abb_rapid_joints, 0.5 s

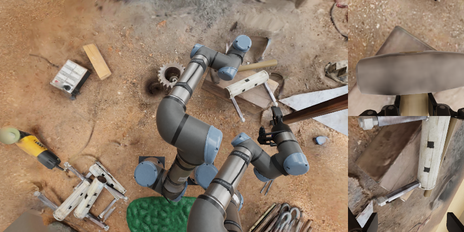R joints -134 -71 -141 -11 115 221, 302 -471 304, 76 -15 -63, 64 33 70, 88. L joints -116 -122 -77 -68 94 234, 587 -259 166, 6 5 -100, 98 18 6, 37. Camera 98 3 1133, 21 2 -98, 2 -100 -1
T_ROB_R: MoveAbsJ [-134.2,-71.1,-140.9,-11.4,114.8,220.9], vmax, fine, tool0;
T_ROB_R: g_MoveTo 87.6;
T_ROB_L: MoveAbsJ [-115.8,-122.4,-77.3,-68.3,93.6,233.7], vmax, fine, tool0;
T_ROB_L: g_MoveTo 36.9;

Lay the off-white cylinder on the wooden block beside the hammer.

T_ROB_R: g_MoveTo 87.3;
T_ROB_L: MoveAbsJ [-115.8,-122.4,-77.5,-68.1,93.7,233.6], vmax, fine, tool0;
T_ROB_L: g_MoveTo 56.4;
